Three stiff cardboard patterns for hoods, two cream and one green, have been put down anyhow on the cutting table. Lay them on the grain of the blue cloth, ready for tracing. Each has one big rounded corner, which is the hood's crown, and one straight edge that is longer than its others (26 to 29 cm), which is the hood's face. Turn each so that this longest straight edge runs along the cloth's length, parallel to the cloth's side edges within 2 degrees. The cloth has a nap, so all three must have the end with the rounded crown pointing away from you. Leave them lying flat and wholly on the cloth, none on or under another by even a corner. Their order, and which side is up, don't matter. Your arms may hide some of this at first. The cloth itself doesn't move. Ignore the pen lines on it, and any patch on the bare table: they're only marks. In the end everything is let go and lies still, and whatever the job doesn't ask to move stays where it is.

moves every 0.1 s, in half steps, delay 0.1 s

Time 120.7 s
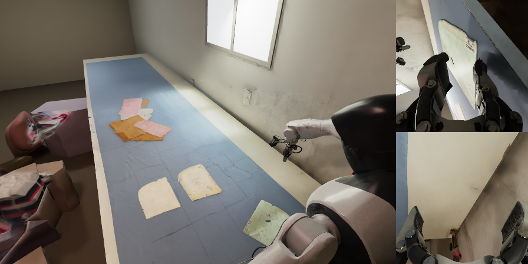C533 R651727518517597520563474573119e673626447 L594758380560545566470589466033e519671300

hold
L498508501
L500512500
L503514501
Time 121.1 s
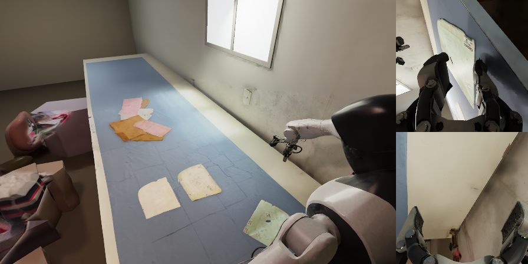C533 R651727518517597520563474573119e673626447 L594760380559545567470589466033e519672300

L503508501
L503506501
L503506501
L503508501
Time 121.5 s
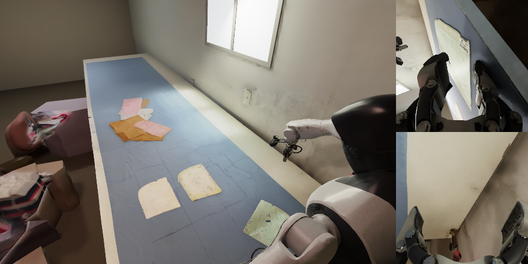C533 R651727518517597520563474573119e673626447 L594761380559545567470589466033e519673300

L503508501
L502506499
L501506497
L501506497
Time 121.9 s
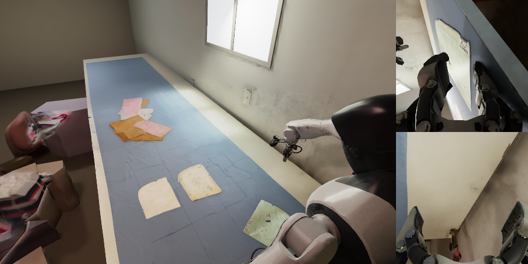C533 R651727518517597520563474573119e673626447 L594762381560544567471590467032e520674300

L501506497
L500506496
L500506496
L500506496
L500506496
L500506496
L498506497
L500506496
L500506496
L500506496
L504502502
L507500508
L511500510498504501500
L512500512498508501500
L516500516500512500500
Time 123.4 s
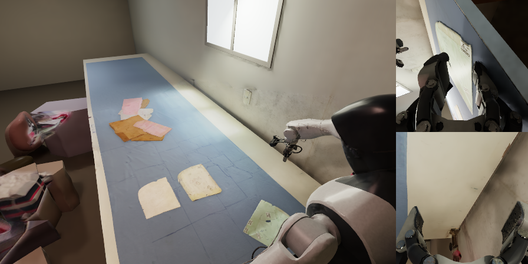C533 R651727518517597520563474573119e673626447 L596762382562545564469589467032e520676301

L518500519500514500500
L520500523500518500500
L520500523500520500500
L517500525502518499500
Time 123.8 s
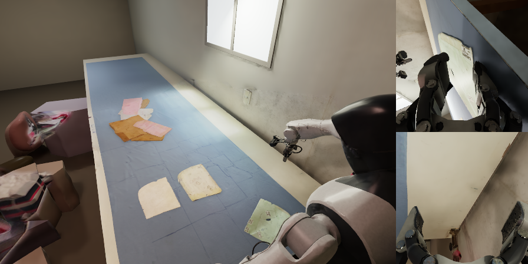C533 R651727518517597520563474573119e673626447 L600762385569545557466589470032e520679303

L515500526503516501500
L515502526501514502500e496518533
L515502526501514502500e495516535
L514502524501514502500
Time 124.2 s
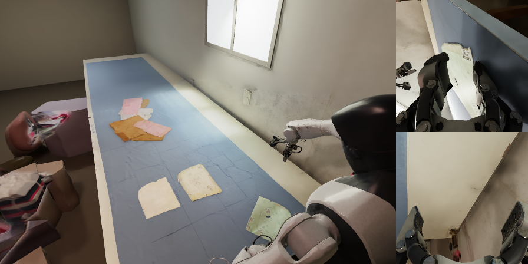C533 R651727518517597520563474573119e673626447 L604762390575545549463589475032e521683308

L514502524500512500500
L516502523500510500500
L515502526501510502500
L514502524501508502500
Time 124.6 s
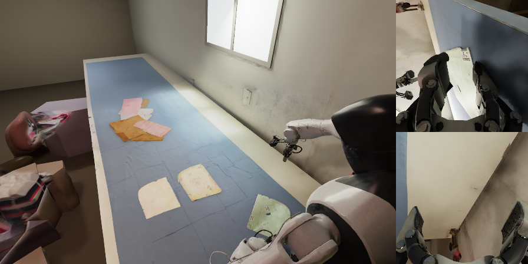C533 R651727518517597520563474573119e673626447 L607762394579545542461589478032e521687314

L514502524501506502500
L514502524500506500500e499510533
L514502524e498510536
L513502525
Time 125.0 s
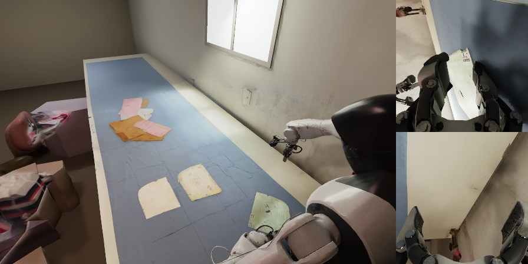C533 R651727518517597520563474573119e673626447 L611762399581544538460590480032e522690319

L513502525
L513502525
L513502525499496503500
L507502517
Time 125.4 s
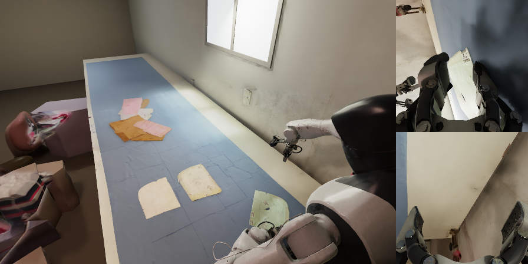C533 R651727518517597520563474573119e673626447 L613762404581545538460589480032e523693323

L505502513500496500500
L506502515500494500500
L506502515500494500500e498500517
L505502509e494496517
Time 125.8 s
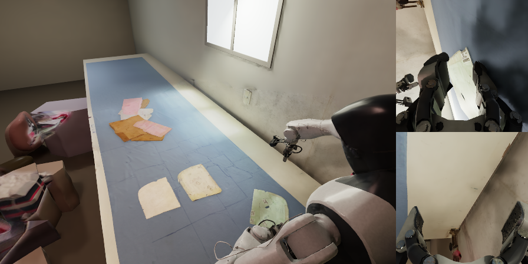C533 R651727518517597520563474573119e673626447 L615762407579545541461589479032e524694324

L504502507501498502500
L504504511501494502500
L507504512498492501500
L507504508
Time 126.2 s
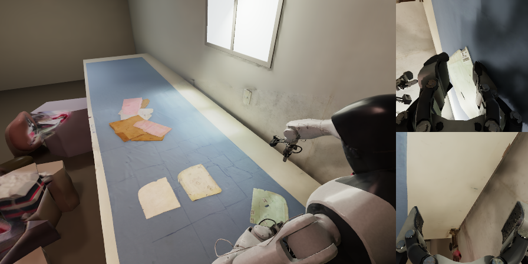C533 R651727518517597520563474573119e673626447 L616762409578545544461589478032e524694326

L504504502
L500504500
L499504498
L497504499
L497504499
L499504498
L499504498
L499504498
L499504498
L499504498
L497504499
L497504499
L499504498
L503502510501492502500
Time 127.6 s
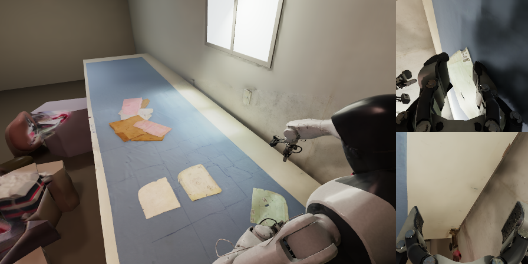C533 R651727518517597520563474573119e673626447 L616762410577545545462589477032e525695326

L509500520501484502500
L514500524500480500500
L514500527499478498500
L513500525499478498500
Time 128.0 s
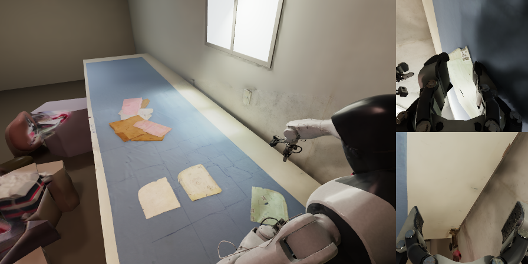C533 R651727518517597520563474573119e673626447 L618762415571545555464589473032e527698326

L513500525500480500500
L513500525498482501500e515516510
L511500526499482498500e516516511
L512500528500484500500
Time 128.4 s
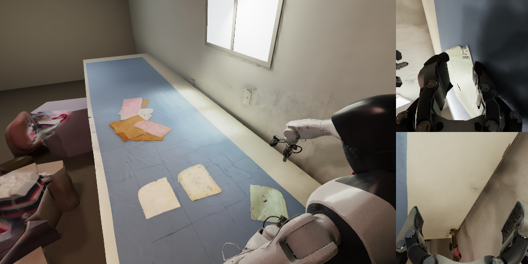C533 R651727518517597520563474573119e673626447 L620762421562545565469589467032e531702327

L512500528500484500500
L509500527499484498500
L507500528499484498500
L508500530500484500500
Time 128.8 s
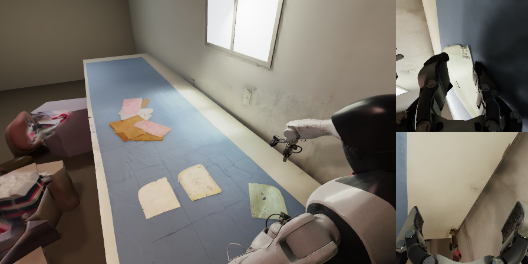C533 R651727518517597520563474573119e673626447 L621762427553545571473589464032e536705328

L508500530500484500500
L506500529499484498500
L506500529499484498500
L506500529500484500500
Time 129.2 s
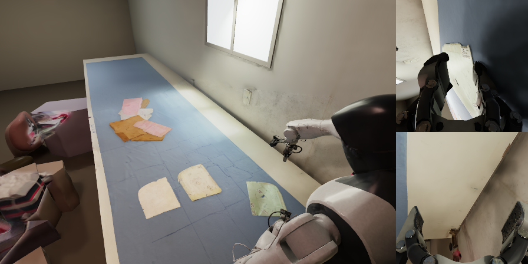C533 R651727518517597520563474573119e673626447 L623762433545545577477589461032e542709330

L506500529499484498500
L504500530499486498500
L502500531500488500500
L502500531500488500500
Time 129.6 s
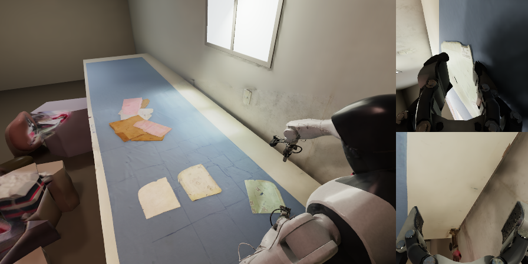C533 R651727518517597520563474573119e673626447 L624762439536545581482589459032e548713332

L502500531500488500500
L502500531499490498500
L502500531499490498500
L499500533500488500500
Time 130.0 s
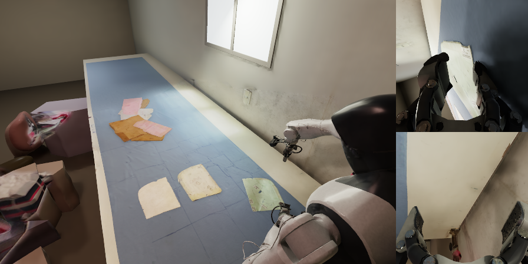C533 R651727518517597520563474573119e673626447 L624762445530546584485589457032e553715335

L499500533500488500500
L498500532500490500500
L496500533502490499500
L496502533502488499500
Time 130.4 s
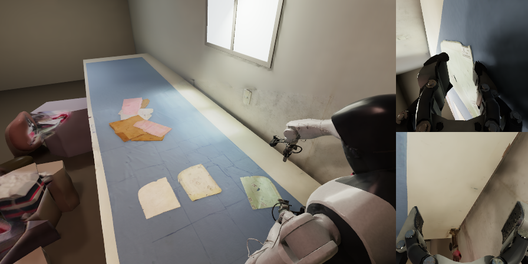C533 R651727518517597520563474573119e673626447 L624762451523545586488589456032e559716339

L496502533500488500500
L496500533500490500500
L493500532500490500500
L493502532499490498500
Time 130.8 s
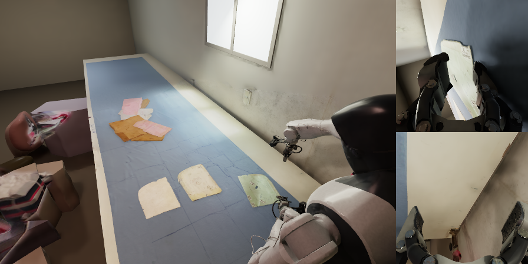C533 R651727518517597520563474573119e673626447 L624762457517545588492589456032e564717343

L494502534499492498500
L492500533500492500500
L491500531500492500500
L493502520
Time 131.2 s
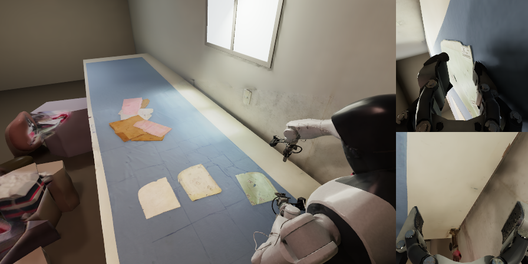C533 R651727518517597520563474573119e673626447 L623762464512545588494589455032e568717347

L494502517e500496519
L493500520500496500500e501494521
L493500520
L497500511
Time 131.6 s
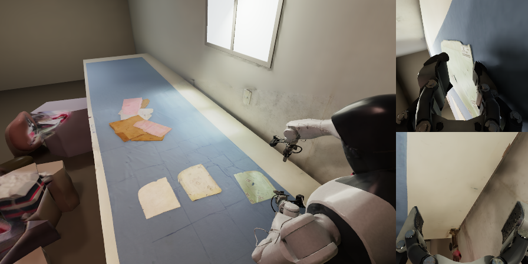C533 R651727518517597520563474573119e673626447 L622762468510545589495589455032e569717351

L496502509
L495502512499496498500
L495502515
L495502515
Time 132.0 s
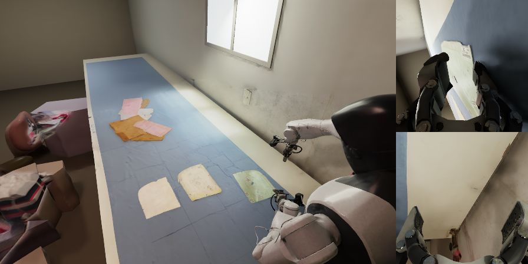C533 R651727518517597520563474573119e673626447 L622762470509545589496589455032e571716353

L494502513
L494502506
L497502502
hold
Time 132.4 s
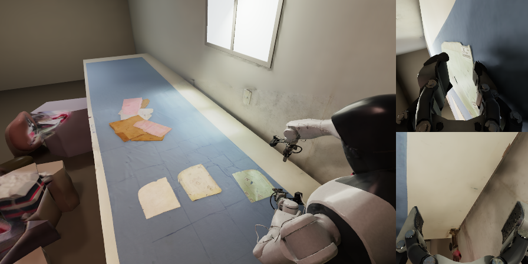C533 R651727518517597520563474573119e673626447 L622762472509545589496589455032e571716354

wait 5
L494500510500498500500
L492500521
L491502528500496500500
L491502531
L495500519
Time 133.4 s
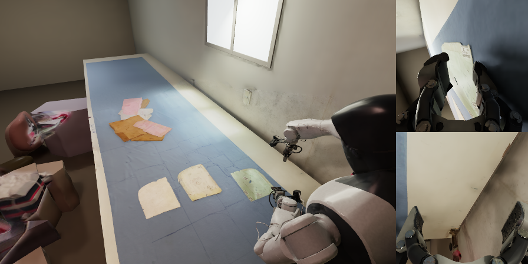C533 R651727518517597520563474573119e673626447 L621762476507545589497589455032e573715357

L493500516
L494502517498498501500
L492502518
L494500510
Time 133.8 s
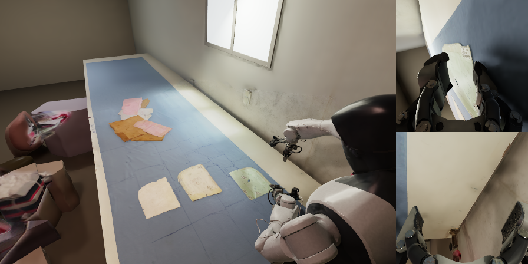C533 R651727518517597520563474573119e673626447 L620762480506545589497589455032e574714360

L494500510
L495502512
L494500513500498500500
L494502513
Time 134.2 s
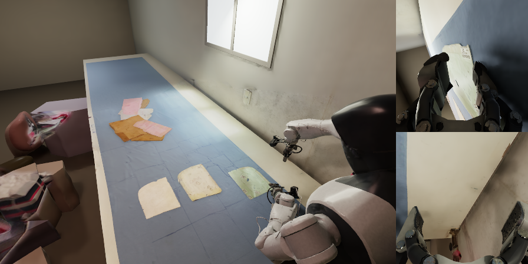C533 R651727518517597520563474573119e673626447 L619762482506545589497589455032e575713362

L496502509
L498502504
hold
hold
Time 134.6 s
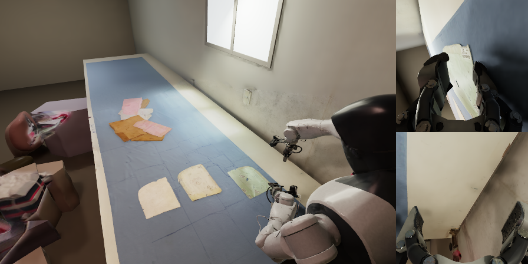C533 R651727518517597520563474573119e673626447 L619762483505545589498589455032e575713362

hold
L498482489501498497500
L498462478500496496500
L478448474503488485506
L456446473504480475506
L437462472503476470512
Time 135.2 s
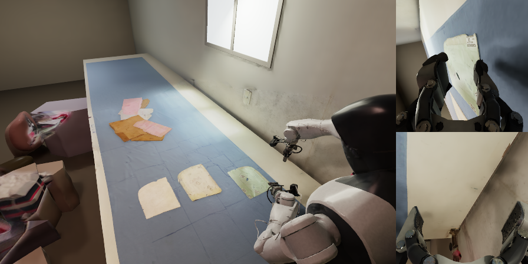C533 R651727518517597520563474573119e673626447 L615756479502546589507588454036e572715357

L436470475503476470509
L457480486503486482505
L458476488504486484509
L446468483505482476508
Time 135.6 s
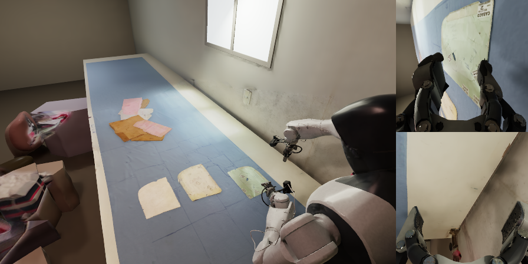C533 R651727518517597520563474573119e673626447 L603752474498546589530585457049e569717347

L452472486503484482505
L452468486504484484509
L448462482506482478509
L446464483505484481506
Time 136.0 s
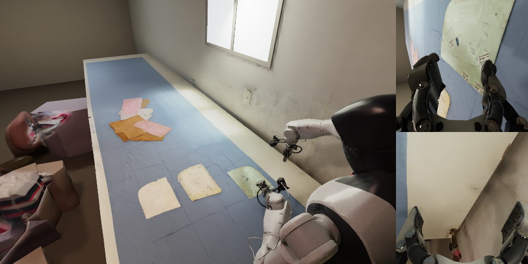C533 R651727518517597520563474573119e673626447 L594748470494545589544581462059e568718342

L446464483505484481509
L440462482506482478508
L443466482506484483505e486500473
L443466482506484483509e485498474
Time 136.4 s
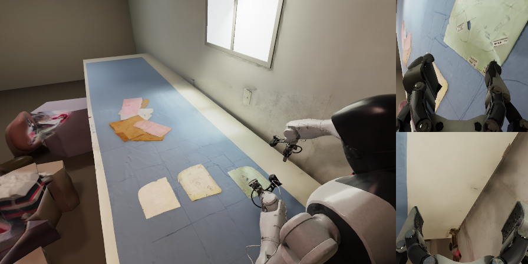C533 R651727518517597520563474573119e673626447 L584743466490545589560574469069e567719335

L439464480507482480509
L442464481506482483505
L441466479506482483509
L437466477507482480508
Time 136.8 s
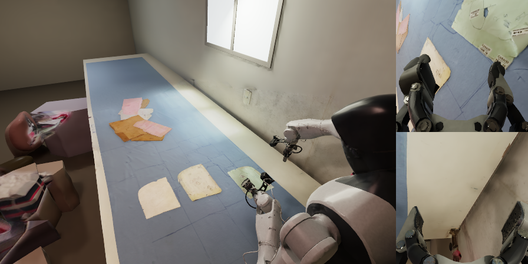C533 R651727518517597520563474573119e673626447 L573738462486544589573566479079e565718330

L440470477506484483505
L440468477508482482509
L436468475508482479509
L439470476506484483506
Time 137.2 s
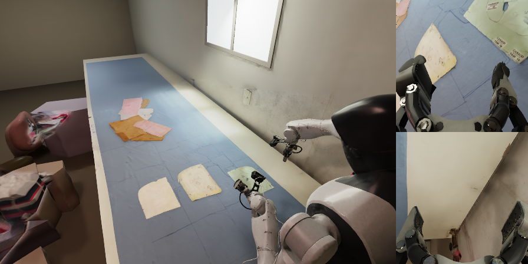C533 R651727518517597520563474573119e673626447 L560732457482544588585552492092e566718324

L439470476507482484509
L435470473509482481508
L441474475508484482505e496496481
L438472474509482483509
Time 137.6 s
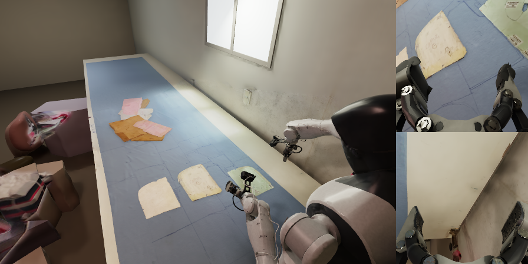C533 R651727518517597520563474573119e673626447 L549729452478543588591542502100e567718320

L434470471508480482509
L440474473507482484505
L449476477508486486509
L457480479508488486508
